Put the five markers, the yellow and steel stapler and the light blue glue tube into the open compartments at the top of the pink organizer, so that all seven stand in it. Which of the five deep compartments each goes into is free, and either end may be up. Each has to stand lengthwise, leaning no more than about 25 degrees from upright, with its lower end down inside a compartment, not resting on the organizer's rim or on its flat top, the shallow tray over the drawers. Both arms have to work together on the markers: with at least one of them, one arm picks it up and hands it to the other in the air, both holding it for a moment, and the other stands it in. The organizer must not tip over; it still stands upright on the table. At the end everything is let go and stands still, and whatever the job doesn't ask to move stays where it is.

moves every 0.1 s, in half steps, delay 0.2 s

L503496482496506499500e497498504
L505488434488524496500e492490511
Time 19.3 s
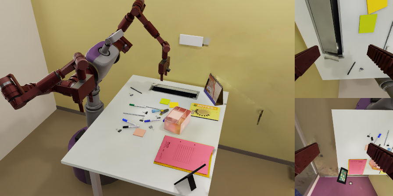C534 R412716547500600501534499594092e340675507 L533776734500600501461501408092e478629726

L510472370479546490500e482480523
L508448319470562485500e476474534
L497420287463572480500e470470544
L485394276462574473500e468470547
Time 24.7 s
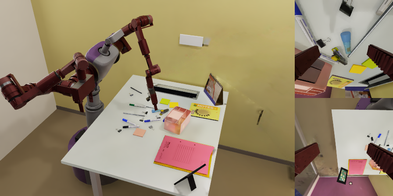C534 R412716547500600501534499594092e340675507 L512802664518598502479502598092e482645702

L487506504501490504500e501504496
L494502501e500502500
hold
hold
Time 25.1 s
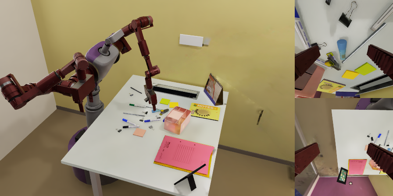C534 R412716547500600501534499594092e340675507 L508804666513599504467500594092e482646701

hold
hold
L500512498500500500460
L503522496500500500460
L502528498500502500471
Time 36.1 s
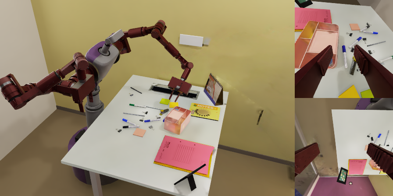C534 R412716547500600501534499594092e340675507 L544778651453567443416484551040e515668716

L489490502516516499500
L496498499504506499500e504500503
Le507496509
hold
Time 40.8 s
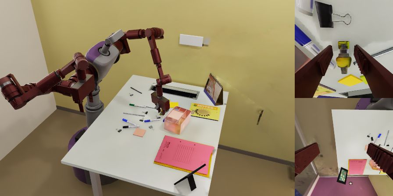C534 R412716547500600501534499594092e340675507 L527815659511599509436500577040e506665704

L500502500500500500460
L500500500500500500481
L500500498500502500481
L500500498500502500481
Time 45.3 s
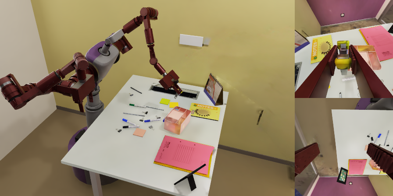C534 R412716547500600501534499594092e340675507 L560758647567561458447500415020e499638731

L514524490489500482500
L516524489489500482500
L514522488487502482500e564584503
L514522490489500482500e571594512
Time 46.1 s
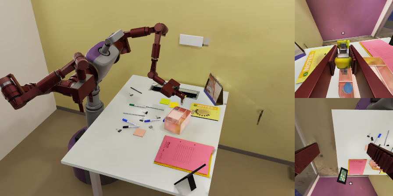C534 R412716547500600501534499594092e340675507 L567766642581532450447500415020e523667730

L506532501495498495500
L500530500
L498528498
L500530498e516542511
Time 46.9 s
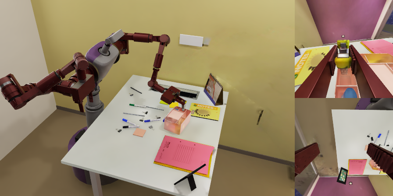C534 R412716547500600501534499594092e340675507 L569778642582524449447500415020e531688731

L500530500
L498530500
L498530500
L498528500
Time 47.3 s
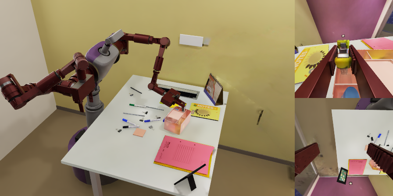C534 R412716547500600501534499594092e340675507 L569783641582524449447500415020e532693729

L500520500
L500514498
L500506498500500500517
L498502500500500500517
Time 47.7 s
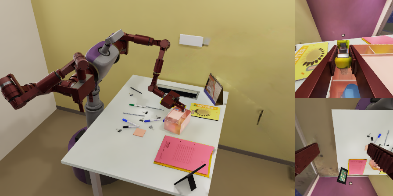C534 R412716547500600501534499594092e340675507 L569788641582524449447500415020e532697728

L498500500500502500506
hold
hold
hold
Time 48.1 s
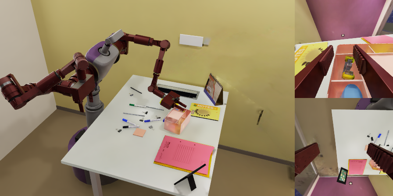C534 R412716547500600501534499594092e340675507 L569789641582524448447500415036e532697728

L500492500
L500482500
L497480504505494505500
L493486505511488510500
L487484506518484515500
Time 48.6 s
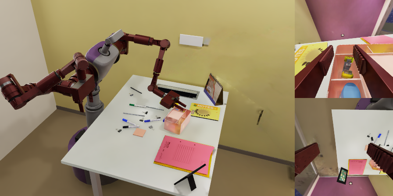C534 R412716547500600501534499594092e340675507 L568788641582525449447500415036e532695728

L484480510521482518500
L482478509521480520500
L484480510523478520500e463430465
L483478507523480520500e460432463
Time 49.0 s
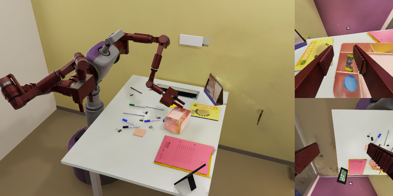C534 R412716547500600501534499594092e340675507 L566784644584541464458507409036e529686726

L483474507521480520500
L482478509521478520500
L482480509523478520500
L482480509523480520500
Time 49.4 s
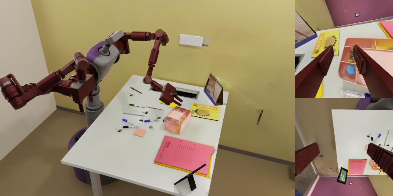C534 R412716547500600501534499594092e340675507 L562781646580558486471518406036e523675721

L482480509521480520500
L482480509521478520500
L482480511523478520500
L489488504512488510500
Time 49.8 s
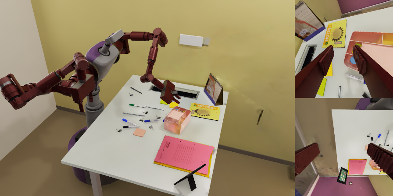C534 R412716547500600501534499594092e340675507 L559776649571570509482531407036e520672716

L496498499
hold
hold
hold
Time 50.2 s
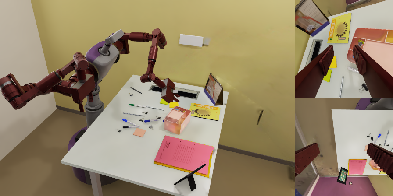C534 R412716547500600501534499594092e340675507 L557774649565573519486536408036e518673713

L498504502500500502500e500498502
L488514510503502509500e500496502
L474528522508502515500e497492504
L462540534512502522500e495490503
L448548544513504529500e495484505
L436554552512504535500e494480509
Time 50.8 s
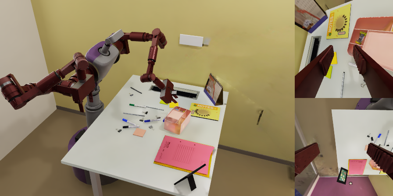C534 R412716547500600501534499594092e340675507 L552779652559578521482539410036e518672713

L425556560512504538500e492476509
L416554563511502540500e490476509
L408550564509500542500e490476509
L402544563505498543500e490474511
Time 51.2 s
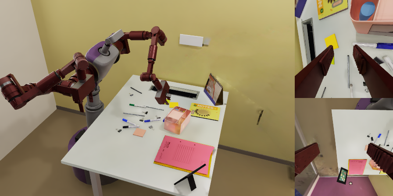C534 R412716547500600501534499594092e340675507 L537791664537589528468540414036e516668715

L401536558501494543500e490472512
L404528553497492540500e490472512
L408522543494490537500e488472512
L415516532492486533500e488474510
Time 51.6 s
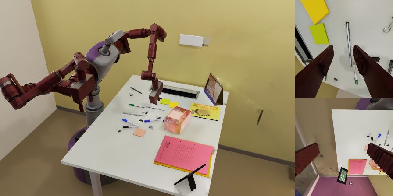C534 R412716547500600501534499594092e340675507 L516800677507595531457530415036e514663717

L425510524489484529500e488476510
L437506516488484524500e490476512
L448502507486484520500e490480511
L459502503487484514500e490482509
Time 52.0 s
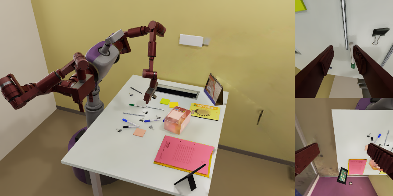C534 R412716547500600501534499594092e340675507 L498803683481595523460514409036e512657719

L469500501490486511500e490484509
L480500501490488509500e493488507
L488500498493490505500e495490505
L494498499496494501500e497494504
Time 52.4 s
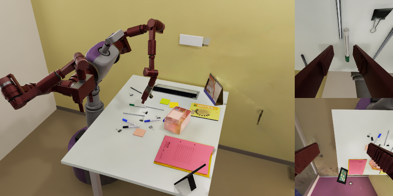C534 R412716547500600501534499594092e340675507 L490804684469594513469502405036e510654720

Le500496502
hold
hold
hold
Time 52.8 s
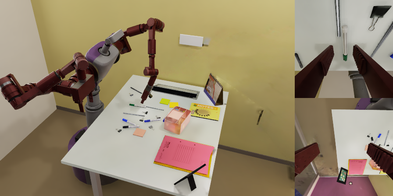C534 R412716547500600501534499594092e340675507 L489803683467594509472499404036e509653721

hold
L494510499500500500495
L486520500500500500495
L488518500
L490520500e527526511
L490524498500498500500e532530514
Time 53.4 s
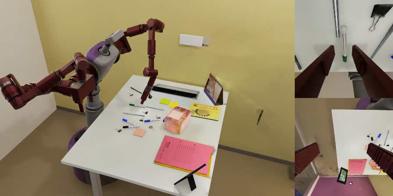C534 R412716547500600501534499594092e340675507 L488805683468594508472499404033e510654720

L490526500
L494526501
L496524499
L496522499
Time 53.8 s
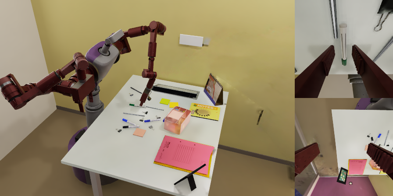C534 R412716547500600501534499594092e340675507 L486811683467594508473499404033e514659720

L498516502e514518502
L498512502e513516506
L500512500
L500506500500498500468
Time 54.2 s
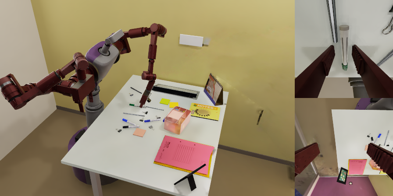C534 R412716547500600501534499594092e340675507 L486814684468594509473500404033e515662719

L500502500500498500468
L500500500500500500488
L500500500500500500488
L500500500500500500488
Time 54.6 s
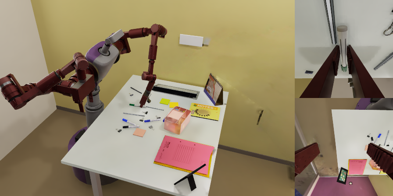C534 R412716547500600501534499594092e340675507 L485815683467594508474499404013e516663720

L498488500
L498476500
L500470500
L502470500
L502472498
L502480498
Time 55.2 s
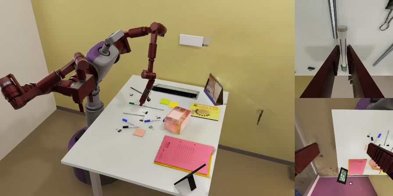C534 R412716547500600501534499594092e340675507 L485811684467594509473499404013e515660721

L500490500
hold
hold
hold
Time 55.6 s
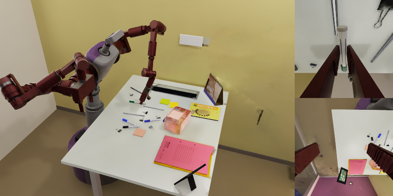C534 R412716547500600501534499594092e340675507 L485808684467594509473499404013e514658723

hold
L507500493498500500490e500498502
L528494478491502494490e497490508
L558486459480506488490e491478515
L587476442470508483490e485468520
L613462430466510476490e482460525
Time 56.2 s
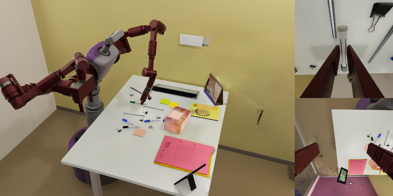C534 R412716547500600501534499594092e340675507 L489807680470595504472495404013e514656724

L635444423461512467490e477454531
L649424420460514461490e474452536
L661406424461514457490e471452538
L664390432464516451490e467454537
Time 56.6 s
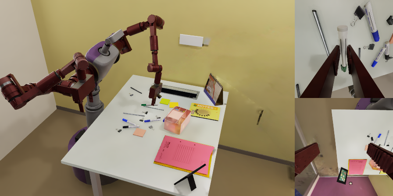C534 R412716547500600501534499594092e340675507 L514797665489597480460477411013e509648729

L659378446466514450490e467454537
L647372458472512451490e468460535
L631374471477508454490e470466532
L607388481485508459490e475472526
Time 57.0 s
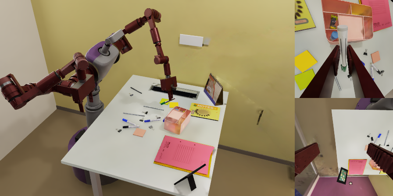C534 R412716547500600501534499594092e340675507 L547774651518587455441473424013e503639737

L579412491489504470490e481480519
L543446495493504481490e488488512
L516480499497500493490e495496505
L502496500
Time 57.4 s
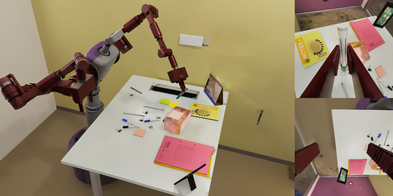C534 R412716547500600501534499594092e340675507 L567753648537574445431482430013e499634742

hold
hold
hold
hold
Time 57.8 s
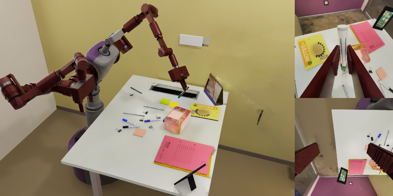C534 R412716547500600501534499594092e340675507 L568751648538573444431483430013e498633742

L505508495493500495504
L510514489486500487500
L512522488484500485500
L513522486482500485500
L510522488482500487500
L510522488482500487500e514528456
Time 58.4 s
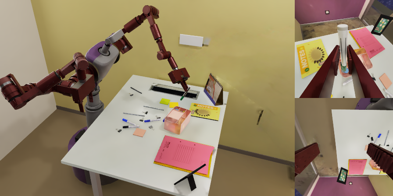C534 R412716547500600501534499594092e340675507 L571753645545563437429482431013e501636741

L512524488482500485500e510532443
L507524485483504483500
L509522485482502485500
L512526488484500485500e530550465
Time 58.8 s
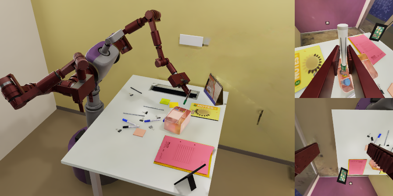C534 R412716547500600501534499594092e340675507 L574757642551548429427481434013e506643734

L510526488484500487500e528554464
L506526491488500490500
L505528495491500492500
L503530496494500497500
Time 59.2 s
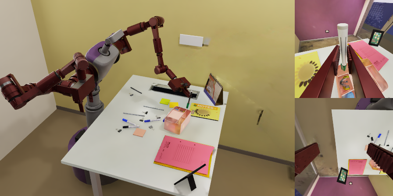C534 R412716547500600501534499594092e340675507 L576762640556534424425481437013e513653728

L500530498
L500528498
L500530500
L500530500e520530503
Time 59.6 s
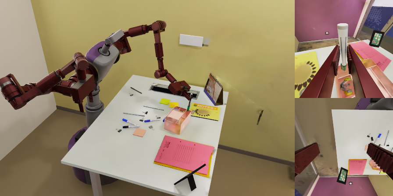C534 R412716547500600501534499594092e340675507 L577767640556530423425480437013e517660726

L500530500e519530505
L500530502
L498530500
L500528500
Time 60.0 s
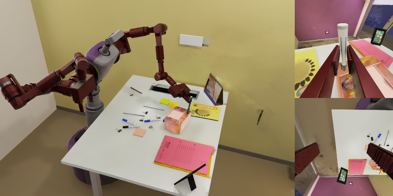C534 R412716547500600501534499594092e340675507 L577774640556530423425480437013e520666725

L500528500
L500530500
L500530500e519534507
L500530500e520534512
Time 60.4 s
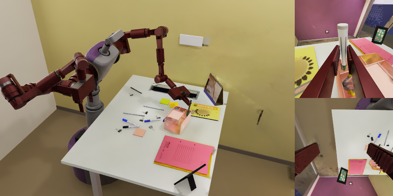C534 R412716547500600501534499594092e340675507 L577779640557530423425480437013e522671724

L500530502
L498528502
L500522500
L500516500
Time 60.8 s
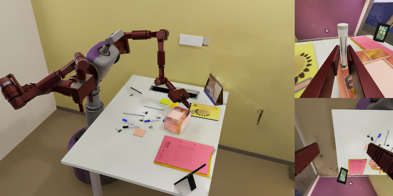C534 R412716547500600501534499594092e340675507 L577786640557530423425480437013e525676725

L500508500500500498516
L500502500500500498516
L500500500500500500506e505504509
Le505502509
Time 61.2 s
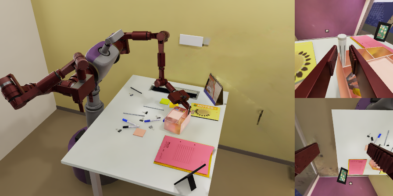C534 R412716547500600501534499594092e340675507 L577788640557529423425481437028e526679725

hold
hold
L500488500
L504476503
